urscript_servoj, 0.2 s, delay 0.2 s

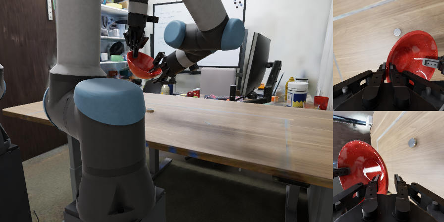R joints -199 -84 126 -119 -28 -15, 498 -49 185, 18 87 -47, -9 -46 -88, 31. L joints -217 -81 90 -94 -82 -26, 525 63 272, 2 17 -99, -20 -96 -17, 6. Camera -311 -517 287, 86 44 -25, 46 -89 0
servoj([-3.4715, -1.4634, 2.2030, -2.0825, -0.4962, -0.2589]) # right
rq_move(162) # right
servoj([-3.7916, -1.4209, 1.5713, -1.6374, -1.4253, -0.4494]) # left
rq_move(236) # left

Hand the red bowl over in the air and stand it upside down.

servoj([-3.5250, -1.5181, 2.1644, -1.8906, -0.5112, -0.3659]) # right
rq_move(0) # right
rq_move(254) # left
